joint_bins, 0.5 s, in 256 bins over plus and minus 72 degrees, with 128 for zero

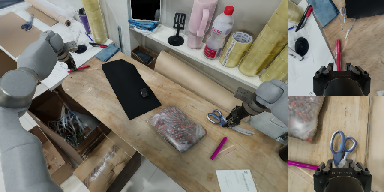R joints -123 -62 54 74 71 -18 -53, 567 -265 31, 5 17 -98, 97 -26 0, 41. L joints 143 44 -65 -33 -54 16 53, 685 623 42, 38 14 -92, -70 -61 -38, 35. Camera 98 15 805, 54 16 -82, 28 -96 0

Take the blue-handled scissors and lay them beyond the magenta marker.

126 127 128 128 128 128 129 0 133 130 127 135 126 127 130 84
